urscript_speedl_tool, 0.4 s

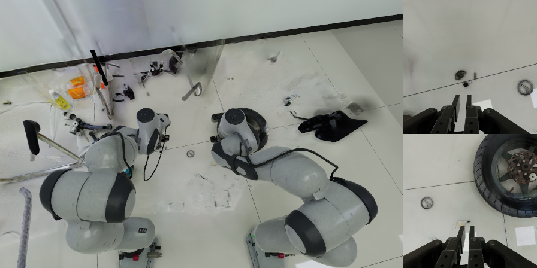R 128 1048 530, 0 98 20, 99 -2 13, 10. L -201 1114 561, 1 99 17, 100 0 -1, 14. Camera 1256, 2 88 48, 100 -2 0

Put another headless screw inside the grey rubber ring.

speedl(in_tool([-0.021, 0.089, -0.070, -0.01, 0.09, 0.05]), a=5) # right
rq_move(226) # right
speedl(in_tool([0.017, 0.029, 0.084, 0.00, -0.11, 0.01]), a=5) # left
rq_move(214) # left
